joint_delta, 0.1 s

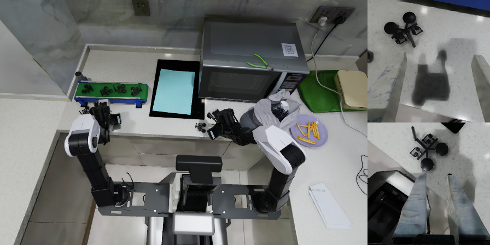R joints 35 110 -47 -13 0 0, 330 -88 96, 52 37 -77, 58 -81 0, 23. L joints 11 115 -30 -43 -3 -1, 383 414 85, 76 14 -63, 17 -99 0, 65. Camera -105 49 970, 46 0 -89, 3 -100 2

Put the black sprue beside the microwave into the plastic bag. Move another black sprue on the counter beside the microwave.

R520521495483499501501 L524509486507498503501
